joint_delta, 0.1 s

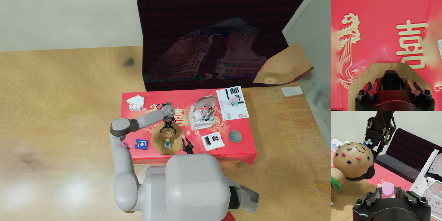R joints -71 54 -23 89 1 9 40, 403 -105 134, 94 25 -22, 32 -85 42, 24. L joints -14 -75 75 -70 -147 28 -57, 538 16 154, 14 -2 -99, -8 -100 1, 38. Camera 37 33 1491, 41 0 -91, -3 -100 -2

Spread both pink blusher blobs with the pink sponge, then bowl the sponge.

R513462476551453449466494 L500500500500500500500494
